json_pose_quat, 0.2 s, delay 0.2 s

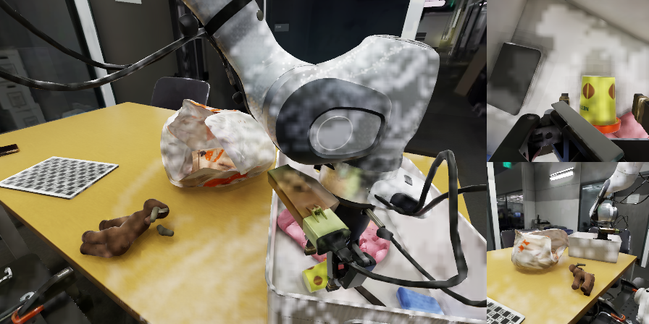R 473 -273 52, -5 10 -99, 60 80 4, 61. Camera 178 -340 409, 70 54 -47, 60 -80 -2
{"arm": {"position": [0.473, -0.273, 0.052], "rotation": [0.041, -0.317, -0.947, -0.037], "gripper": 0.061}}

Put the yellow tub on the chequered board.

{"arm": {"position": [0.478, -0.274, 0.026], "rotation": [0.033, -0.314, -0.948, -0.035]}}
